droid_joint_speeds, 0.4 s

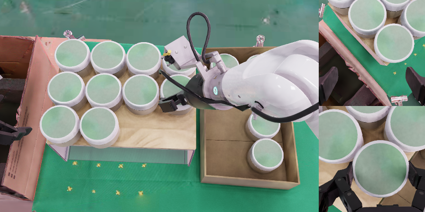R joints 110 -76 -78 64 -105 -71 103, 583 -3 230, 38 28 -88, 59 -80 0, 84. L joints -125 31 90 -61 72 80 -47, 487 336 298, 33 -32 -89, -69 -72 0, 96. Camera 235 28 969, 39 1 -92, 4 -100 0

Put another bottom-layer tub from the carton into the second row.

[0.00, 0.00, 0.00, 0.00, 0.00, 0.01, -0.01, 0.00, 0.00, 0.00, 0.00, 0.00, 0.00, 0.00, 0.00, 0.00]
